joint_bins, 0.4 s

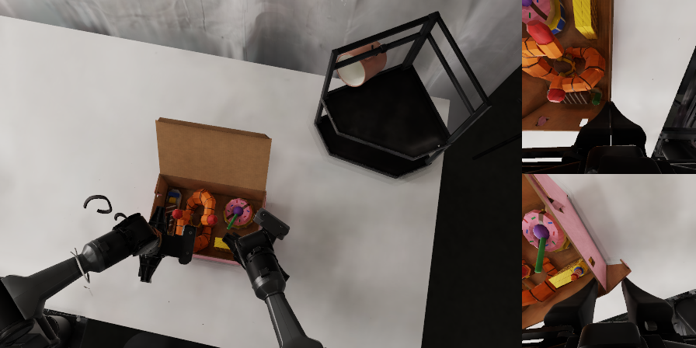R joints 37 94 -64 0 64 57, 248 -127 94, -1 -1 -100, -38 -92 1, 40. L joints -43 94 -63 0 60 47, 232 94 96, 2 0 -100, -100 -4 -2, 2. Camera 122 -165 1272, 27 6 -96, 21 -98 0

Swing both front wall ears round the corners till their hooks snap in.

124 130 125 128 129 68 83 128 128 128 128 128 128 0
